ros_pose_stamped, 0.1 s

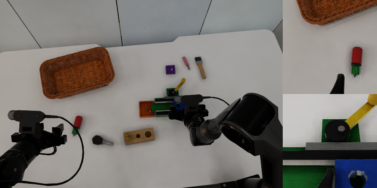R 333 -174 42, 72 -5 -69, -7 -100 0, 84. L 269 285 206, 60 -12 -79, -19 -98 1, 55. Camera 76 34 846, 38 -6 -92, -14 -99 0
right_pose: {position: {x: 0.3331, y: -0.1742, z: 0.0422}, orientation: {x: 0.918, y: -0.034, z: 0.394, w: 0.014}}
right_gripper: {position: 0.0839}
left_pose: {position: {x: 0.2686, y: 0.2853, z: 0.2061}, orientation: {x: 0.942, y: -0.089, z: 0.321, w: 0.035}}
left_gripper: {position: 0.0546}

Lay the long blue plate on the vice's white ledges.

right_pose: {position: {x: 0.3328, y: -0.1732, z: 0.0409}, orientation: {x: 0.919, y: -0.039, z: 0.393, w: 0.012}}
right_gripper: {position: 0.0991}
left_pose: {position: {x: 0.2687, y: 0.2852, z: 0.2063}, orientation: {x: 0.943, y: -0.088, z: 0.320, w: 0.035}}
left_gripper: {position: 0.0558}
